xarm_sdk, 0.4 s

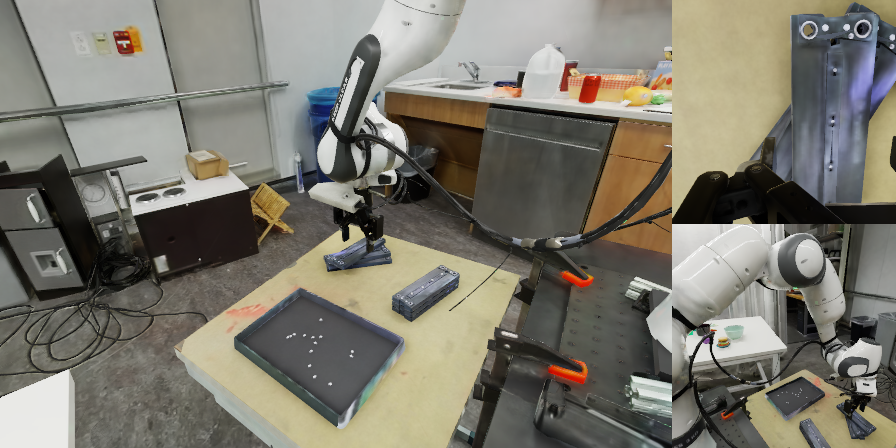R 598 -144 -65, 1 0 -100, 99 -15 1, 78. Camera 180 489 398, 54 -70 -47, -81 -59 -4
arm.set_servo_cartesian([598.0, -143.7, -64.9, 179.7, -0.2, 81.7])
arm.set_gripper_position(752)

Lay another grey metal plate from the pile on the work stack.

arm.set_servo_cartesian([597.4, -143.4, -73.5, 179.9, -0.2, 81.7])
arm.set_gripper_position(750)
